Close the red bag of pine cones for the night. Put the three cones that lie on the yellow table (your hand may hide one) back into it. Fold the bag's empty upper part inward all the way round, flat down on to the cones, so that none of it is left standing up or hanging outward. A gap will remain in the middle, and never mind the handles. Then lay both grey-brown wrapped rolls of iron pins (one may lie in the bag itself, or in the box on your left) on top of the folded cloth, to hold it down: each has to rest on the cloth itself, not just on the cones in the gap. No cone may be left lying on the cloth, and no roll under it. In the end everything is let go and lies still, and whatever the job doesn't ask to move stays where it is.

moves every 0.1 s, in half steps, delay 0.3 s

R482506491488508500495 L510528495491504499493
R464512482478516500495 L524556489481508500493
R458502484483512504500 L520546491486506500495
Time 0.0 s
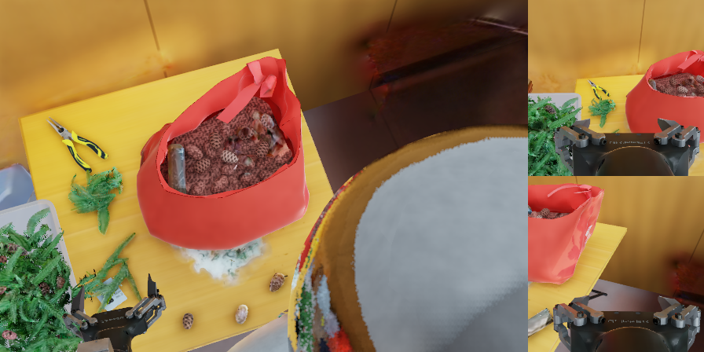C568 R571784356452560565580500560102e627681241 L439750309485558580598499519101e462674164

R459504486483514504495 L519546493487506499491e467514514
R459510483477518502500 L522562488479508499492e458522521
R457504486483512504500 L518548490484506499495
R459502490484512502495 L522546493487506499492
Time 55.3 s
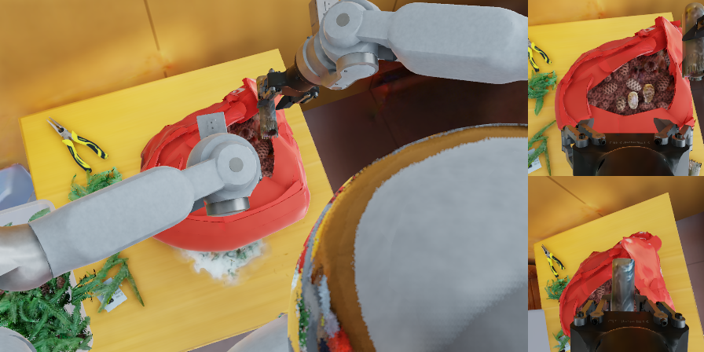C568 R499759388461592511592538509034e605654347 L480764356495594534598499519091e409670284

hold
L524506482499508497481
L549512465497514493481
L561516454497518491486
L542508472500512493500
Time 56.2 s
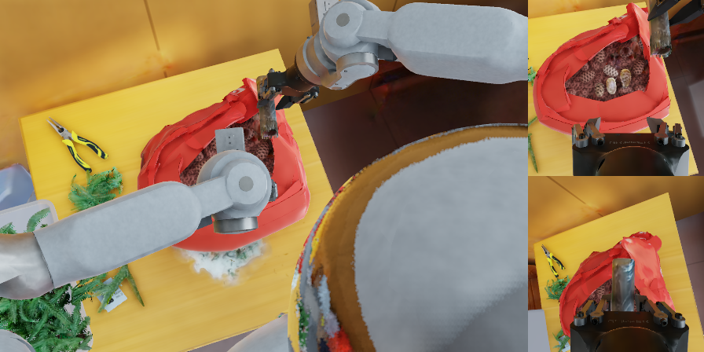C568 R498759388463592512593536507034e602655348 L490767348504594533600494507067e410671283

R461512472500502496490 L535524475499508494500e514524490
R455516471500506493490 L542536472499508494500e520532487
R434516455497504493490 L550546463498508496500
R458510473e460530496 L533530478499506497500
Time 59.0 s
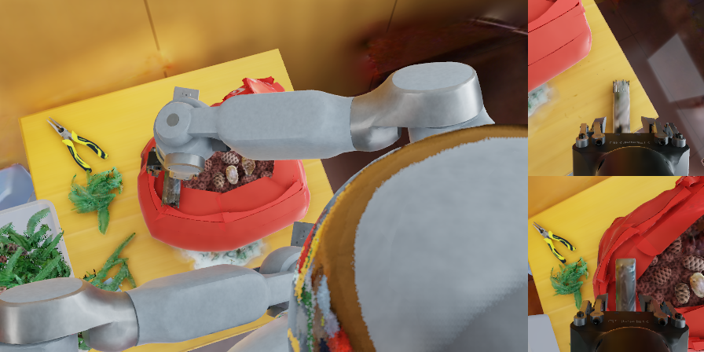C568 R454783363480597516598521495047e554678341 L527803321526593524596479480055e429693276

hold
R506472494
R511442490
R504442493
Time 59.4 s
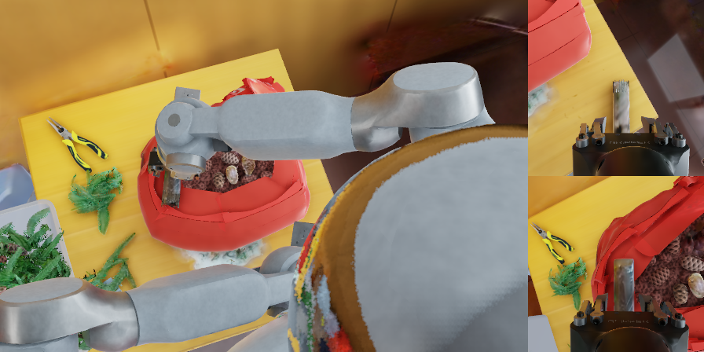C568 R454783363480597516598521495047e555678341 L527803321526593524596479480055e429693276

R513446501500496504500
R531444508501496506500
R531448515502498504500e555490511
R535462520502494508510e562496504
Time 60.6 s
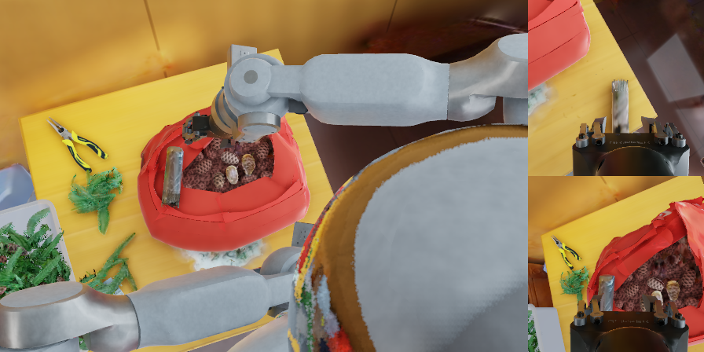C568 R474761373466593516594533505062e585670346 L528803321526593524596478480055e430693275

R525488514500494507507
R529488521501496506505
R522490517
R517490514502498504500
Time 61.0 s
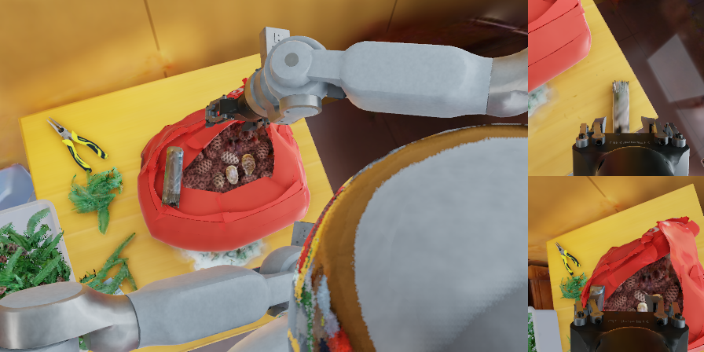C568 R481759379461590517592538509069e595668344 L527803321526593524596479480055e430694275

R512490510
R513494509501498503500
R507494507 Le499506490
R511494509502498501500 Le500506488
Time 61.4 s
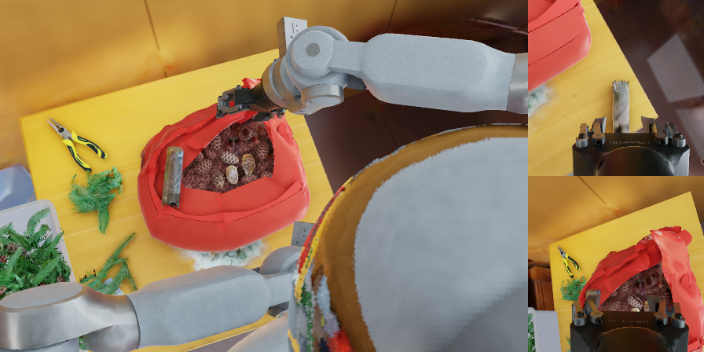C568 R486757382459589518591540511070e600666343 L527803321526593524596479480055e430694274

R511494509501496503500
R507494507
R506498506
hold
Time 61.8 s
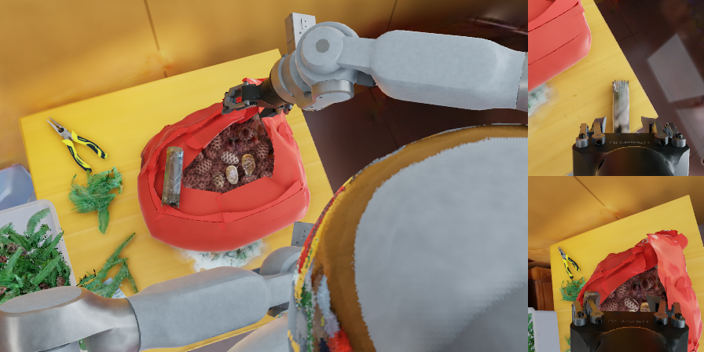C568 R487756383456588517590542513070e602665343 L527803321526593524596479480055e430694273

hold
hold
hold
hold
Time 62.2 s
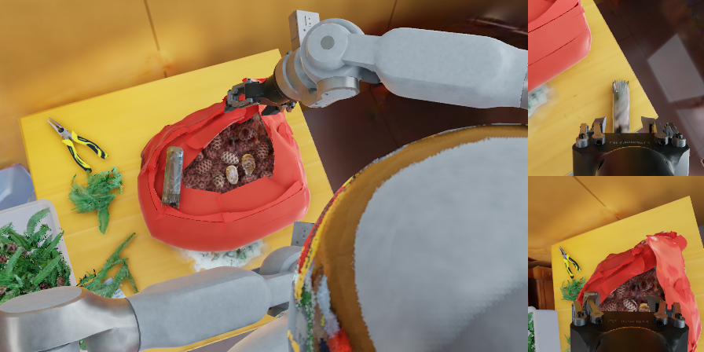C568 R488756384456588517590542513070e603664343 L527803322526593524596479480055e431695273

L507528507
L515556514
L512550510
L505536508
L508530510e527514491
L512532508e528516490
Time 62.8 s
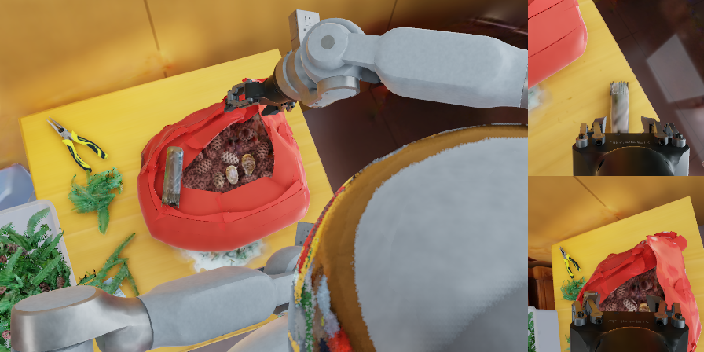C568 R488756384456588517590542513070e603664343 L529811323526593524596478480055e435696274

L510534507
L504520505500498500460
L501506503500498500460
L503500499500500500460
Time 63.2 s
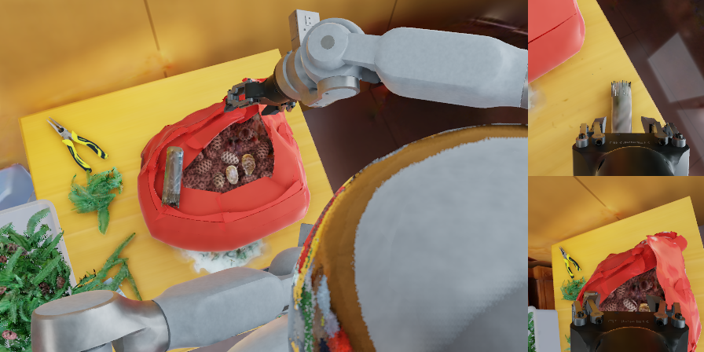C568 R488756384456588517590542513070e603664343 L531817325526593524596478480055e439699273

L504498500500500500469
L504498500500500500469
L504498500500500500469
L501468503
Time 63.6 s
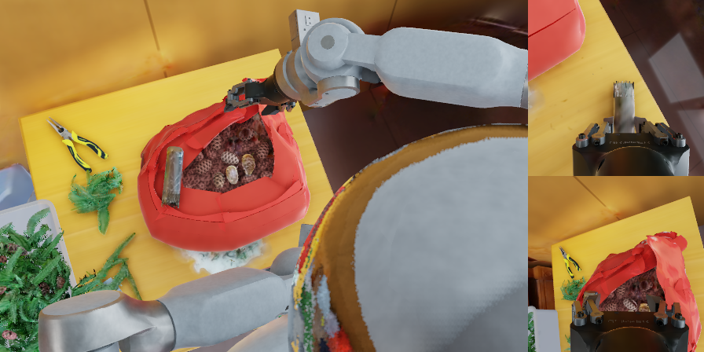C568 R488756384456588517590542513070e603664343 L531818325525594525596479481031e441699273

L498438503
L499420509
L503418509
L503418507
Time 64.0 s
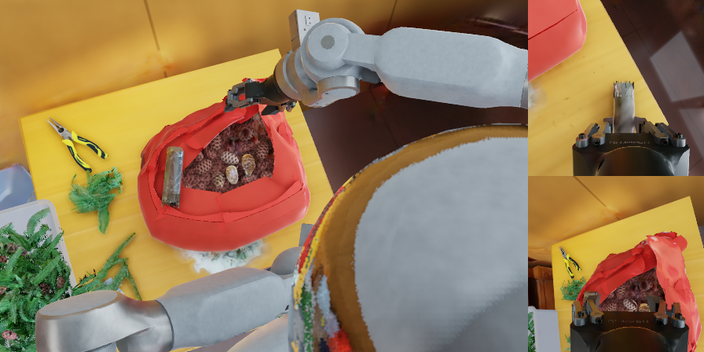C568 R488756384456588517590542513070e603664343 L529813325524594524596480481031e438698273

L502418508
L503450507
L505480503
hold
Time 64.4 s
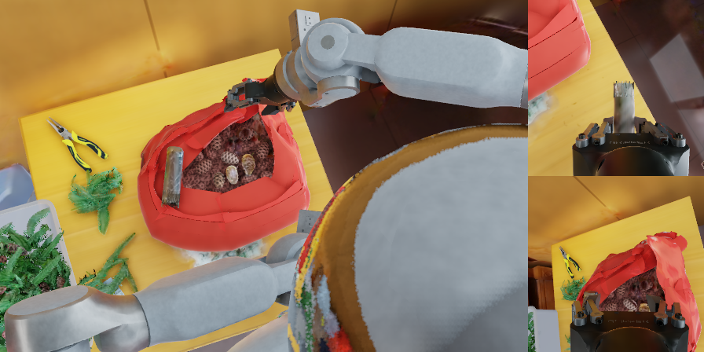C568 R488756384456588517590542513070e603664343 L529797326525594524596479481031e432695273

hold
hold
hold
hold
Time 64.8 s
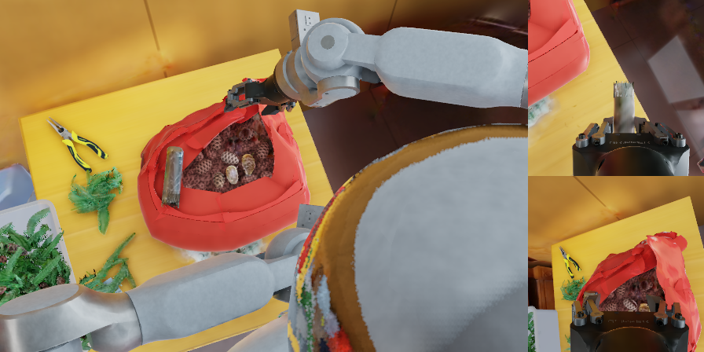C568 R488756384456588517590542513070e603664343 L529795326525594524596479481031e428693274

hold
L485480512506514502490
L470460521512530503490
L461452527515534503490
L467450522513536501490e446432546
L466452519514536504490e451422554
L462450525516536505490
L464456519514536504490
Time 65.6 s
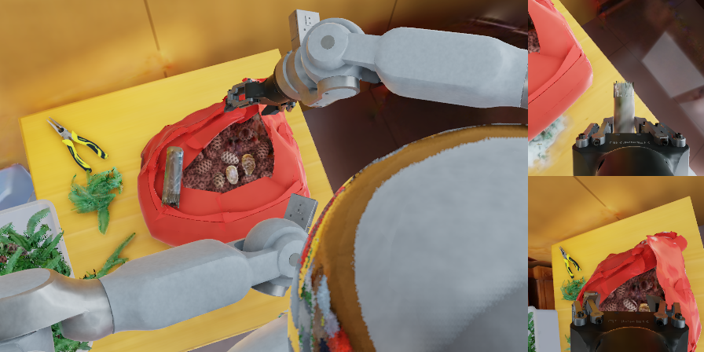C568 R488756384456588517590542513070e603664343 L522787330530592526589483457031e420684279

L463458521514534504490
L460462522514534504490e469410544
L458466525512534503490e474402547
L447472530510536511490
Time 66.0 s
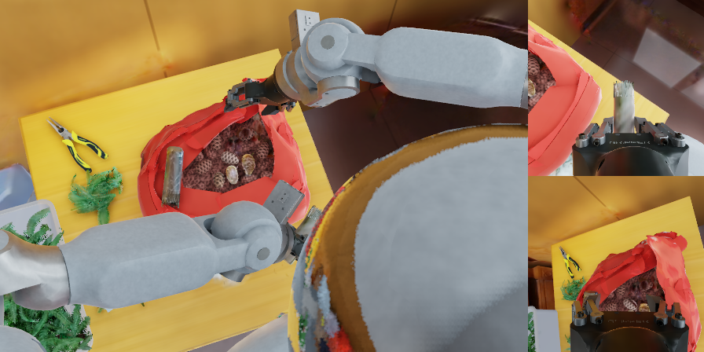C568 R488756384456588517590542513070e603664343 L514778335534590528575492434031e411669287

L443480530507534514490
L442484534505532515490
L436490537505532515490e512414544
L435494541506534516490e520412546
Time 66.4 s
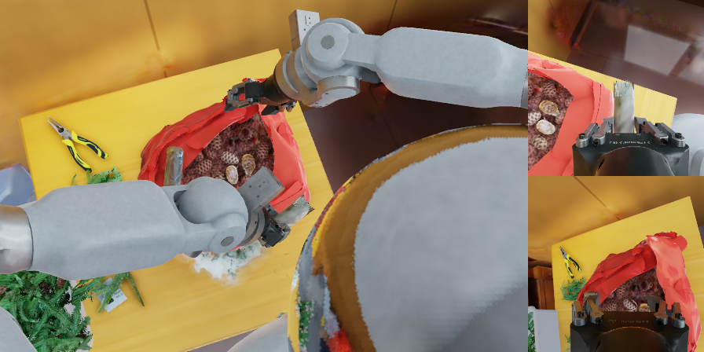C568 R488756384456588517590542513070e603664343 L505772339536590525555501416031e407652295

L432496539506534516490
L438500536506534516490
L444502535506534516490
L459528533503522509490
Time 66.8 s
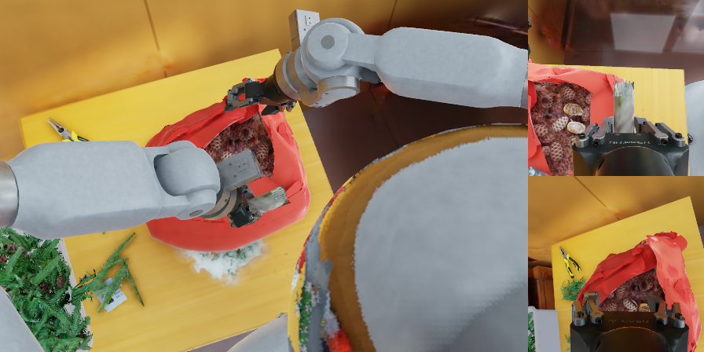C568 R488756384456588517590542513070e603664343 L492770346532593519531508405031e409637301

L465552532501508506490
L477544516
L492532509
L501534506
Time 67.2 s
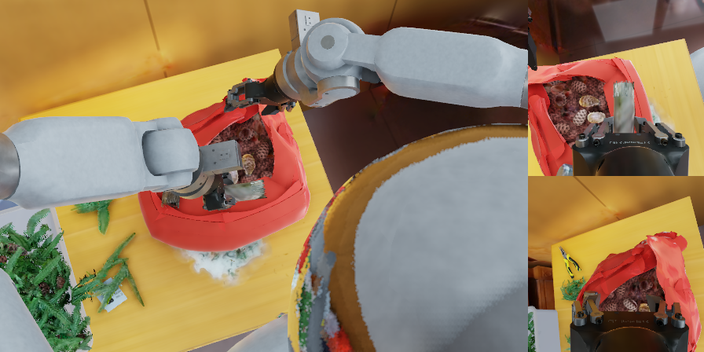C568 R488756384456588517590542513070e603664343 L483775352528595516514513402031e413633305

L502534501
L499526502
L500512504502500501517e497518493
L501504503502500501517e494512494
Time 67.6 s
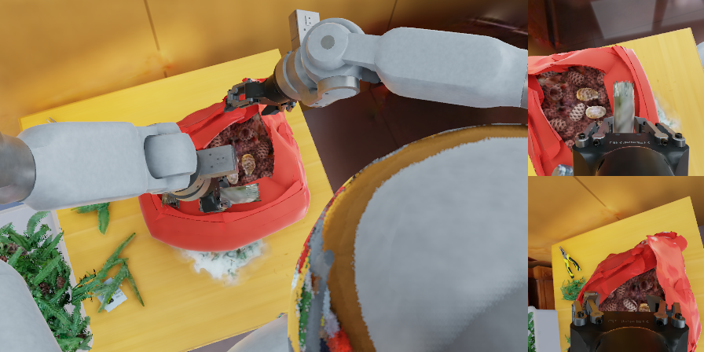C568 R488756384456588517590542513070e603664343 L482782352527595516514512402031e415638306

L502500501501500498515
L499502497500500500505
L498504499
hold
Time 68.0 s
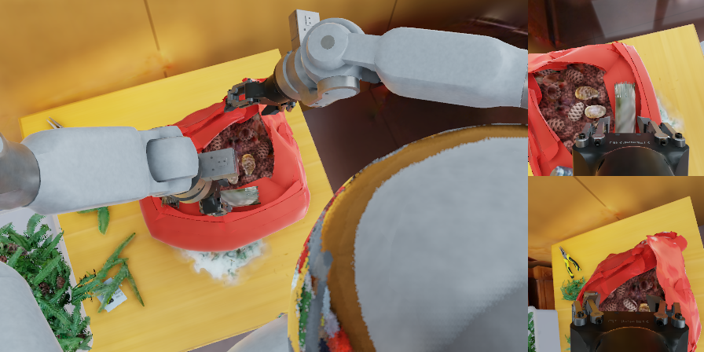C568 R488756384456588517590542513070e603664343 L482783353527595517514514402046e415640305

hold
hold
hold
L492472495
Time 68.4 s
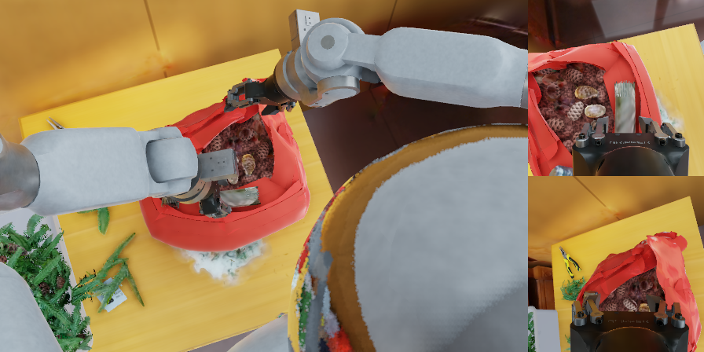C568 R488756384456588517590542513070e603664343 L482783353527595517514513402047e414639305

L483442489
L478428486
L483430479
L479428463500502493512
L474424452501502487512
L470426440501502487520
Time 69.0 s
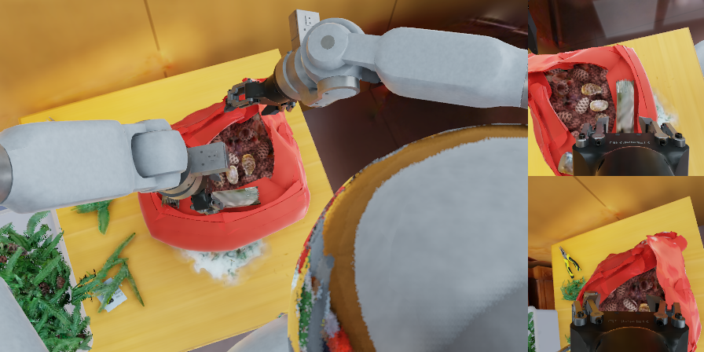C568 R488756384456588517590542513070e603664343 L478771350527595517514514402047e407631300

L476426437501504487514
L487456461499502490509e458482444
L499486487e482504476
L503498499
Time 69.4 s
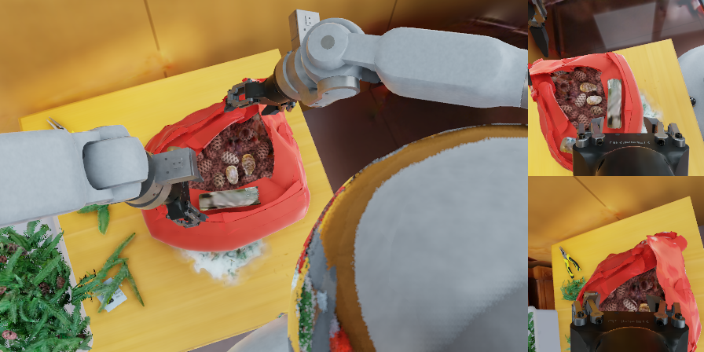C568 R488756384456588517590542513070e603664343 L472755340536592518514514402068e397622290

hold
hold
hold
hold
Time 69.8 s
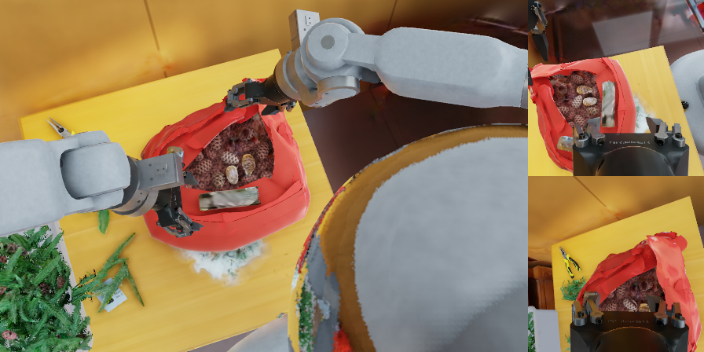C568 R488756384456588517590542513070e603664343 L472754339537591518514513402070e393620285

hold
hold
hold
hold
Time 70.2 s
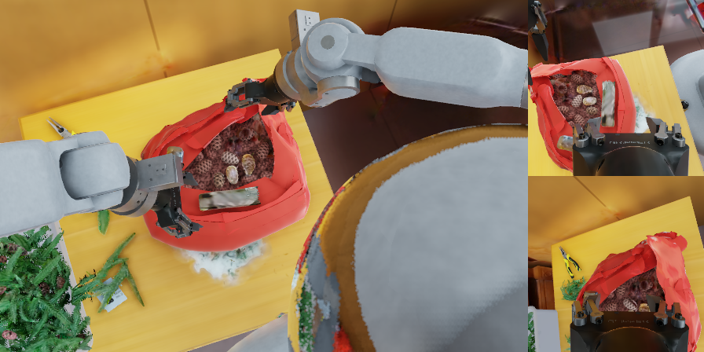C568 R488756384456588517590542513070e603664343 L472754338537591518514513402070e393620285

hold
hold
hold
hold
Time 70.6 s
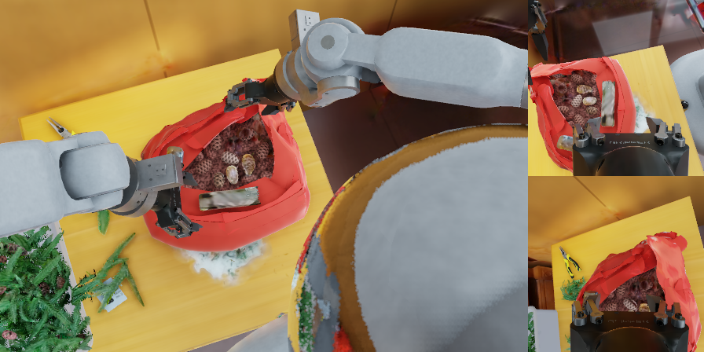C568 R488756384456588517590542513070e603664343 L472754338537591517514513402070e393620285

hold
hold
hold
hold
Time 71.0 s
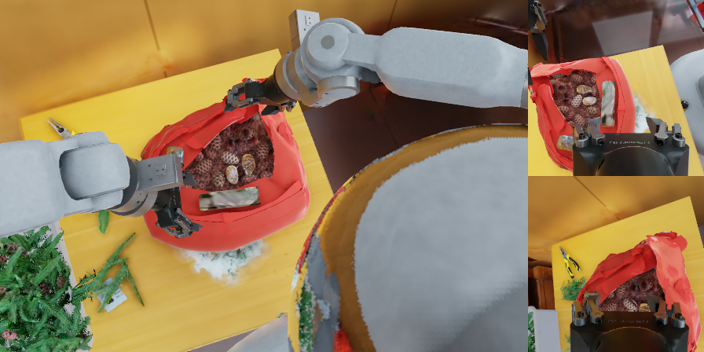C568 R488756384456588517590542513070e603664343 L472754338537591517514513402070e393620285

done
